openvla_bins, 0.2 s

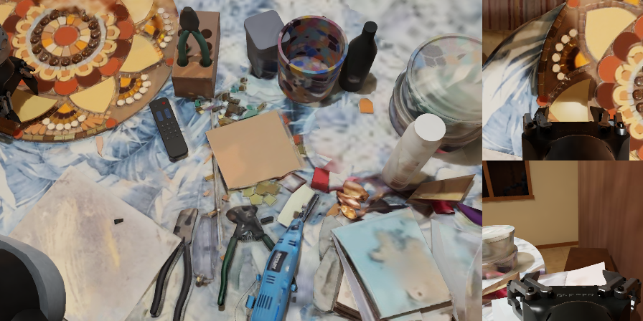R 467 215 818, 58 -60 55, 80 56 -22, 102. L -429 -108 1084, 0 40 91, 33 -86 38, 69. Camera 993, 0 -40 -92

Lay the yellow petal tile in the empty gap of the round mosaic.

128 128 128 128 128 128 255 126 127 133 128 125 122 146
